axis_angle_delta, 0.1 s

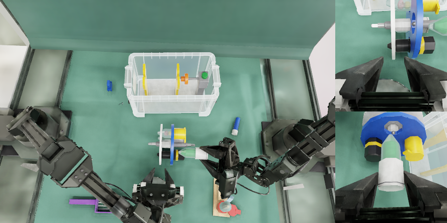R -69 -128 99, 38 82 -43, 72 3 70, 36. L -135 11 93, 91 1 -41, 1 -100 -1, 30. Camera -281 -12 924, 40 1 -92, 5 -100 1

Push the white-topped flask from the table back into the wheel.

right position: 0.0 0.3 0.5; rotation: 0.91 -0.38 -0.16 1.3; gripper: 0.0
left position: 0.0 0.0 0.0; rotation: -0.16 0.52 -0.84 0.1; gripper: 2.9
